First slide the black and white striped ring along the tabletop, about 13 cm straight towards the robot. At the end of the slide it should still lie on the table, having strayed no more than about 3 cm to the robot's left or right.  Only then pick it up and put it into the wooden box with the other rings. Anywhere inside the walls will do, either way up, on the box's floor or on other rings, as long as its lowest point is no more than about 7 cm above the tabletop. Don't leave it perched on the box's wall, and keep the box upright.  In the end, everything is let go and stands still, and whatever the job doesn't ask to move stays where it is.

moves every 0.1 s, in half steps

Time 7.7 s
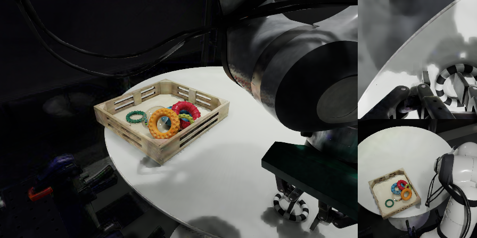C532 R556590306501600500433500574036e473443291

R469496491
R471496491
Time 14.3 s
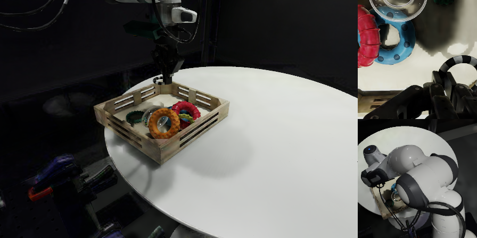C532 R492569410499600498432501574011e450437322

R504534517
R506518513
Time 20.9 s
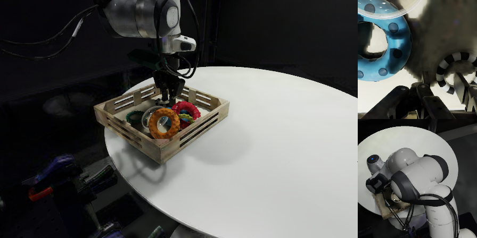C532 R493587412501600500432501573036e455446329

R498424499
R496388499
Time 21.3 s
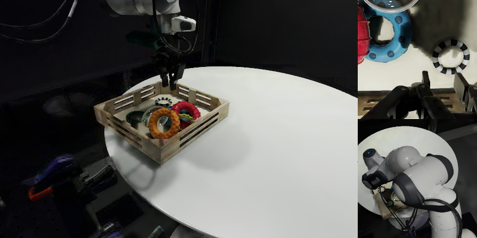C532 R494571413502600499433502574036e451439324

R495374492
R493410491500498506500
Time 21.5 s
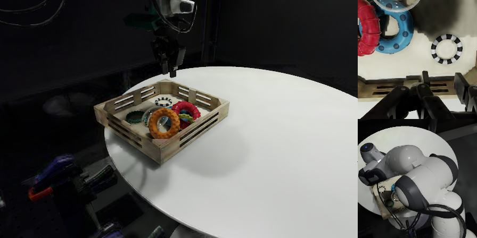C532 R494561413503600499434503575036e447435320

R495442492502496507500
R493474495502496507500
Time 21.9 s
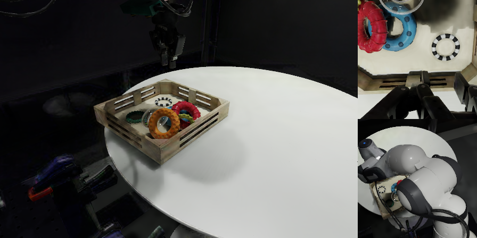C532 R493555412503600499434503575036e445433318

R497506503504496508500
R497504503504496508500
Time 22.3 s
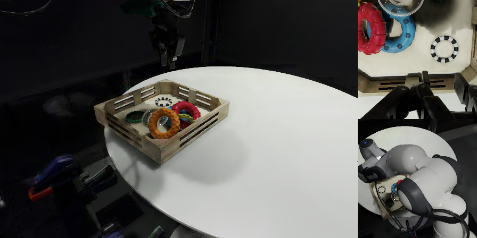C532 R493555412501600499433501574036e445433317

R500502504
R500504506
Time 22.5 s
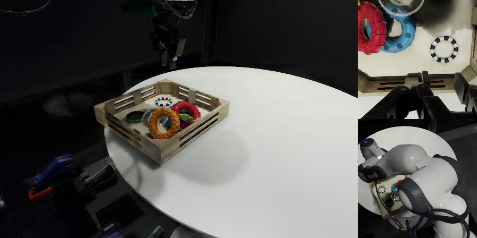C532 R493555411500600500432501574036e445433317

R500504506
R500504506
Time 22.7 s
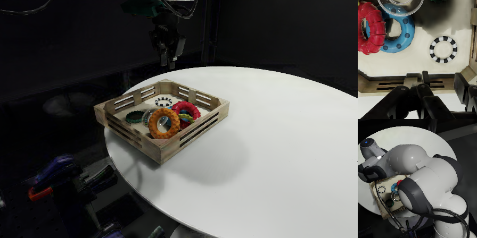C532 R493555412500600500432500573036e445433317

R502504505
R502502505
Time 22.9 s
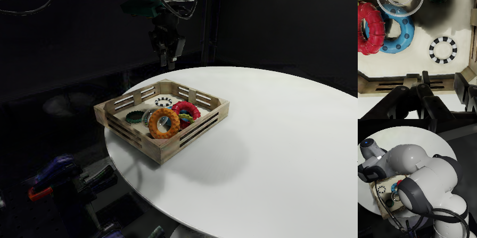C532 R492556412500600500432500573036e445433317

R504500506
R504500506
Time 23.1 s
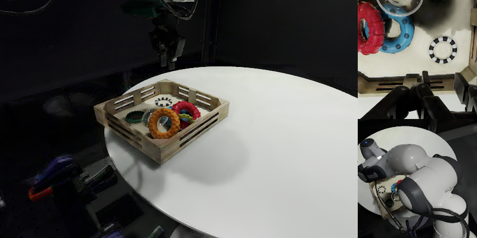C532 R493556412500600500432500573036e445433317

R503500503
hold
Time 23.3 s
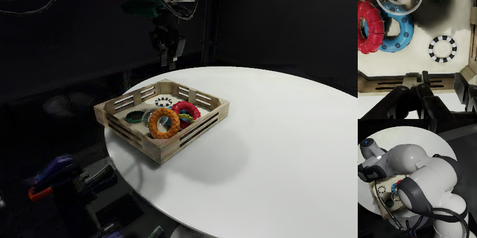C532 R493556412500600500432500573036e446433318

hold
hold
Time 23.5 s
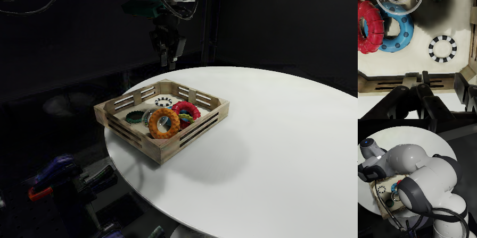C532 R493556412500600500432500573036e446433318

hold
hold
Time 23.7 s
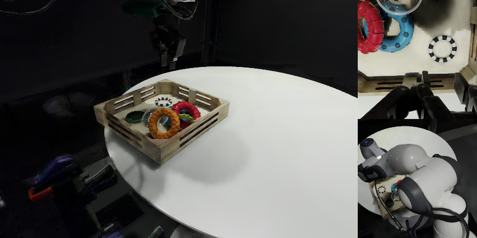C532 R493556412500600500432500573036e446433318

hold
hold
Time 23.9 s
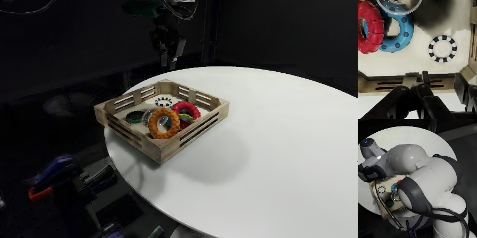C532 R493556412500600500432500573036e446433318

hold
hold
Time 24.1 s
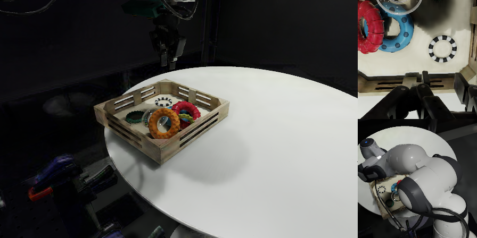C532 R493556412500600500432500573036e446433318

hold
hold
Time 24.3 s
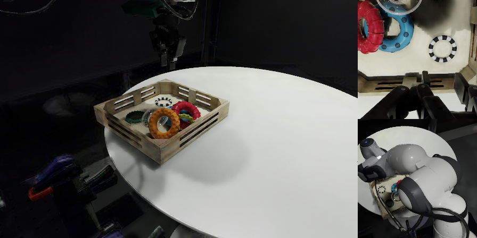C532 R493556412500600500432500573036e446433318

hold
hold
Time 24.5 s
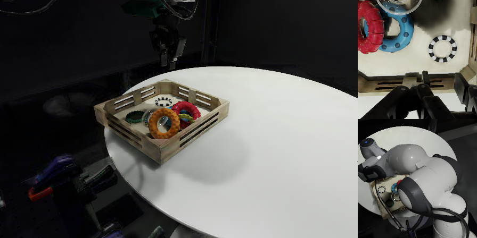C532 R493556412500600500432500573036e446433318

done
